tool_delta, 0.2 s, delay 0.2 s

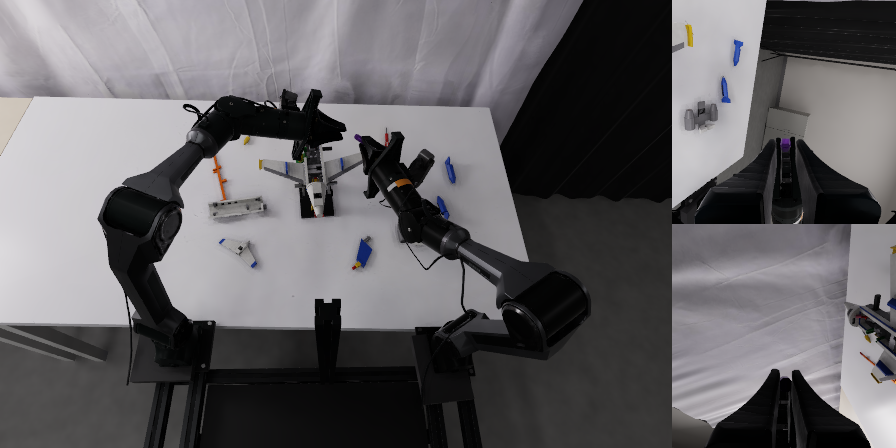R 80 616 543, -40 8 91, -26 95 -19, 10. L 17 602 566, 93 32 17, 29 -94 18, 16. Camera 918, 2 87 49, 100 -2 0

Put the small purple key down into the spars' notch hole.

R500500500500500500490 L498498498501499501499
